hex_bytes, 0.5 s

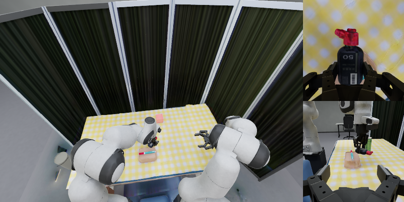R 324 917 456, -98 17 -4, -4 1 100, 85. L -28 1019 490, 1 100 0, 81 -1 -58, 46. Camera 1138, -2 72 70, 100 3 0

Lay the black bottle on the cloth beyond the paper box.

8008008008008008000048D44C48D77FB80580E964
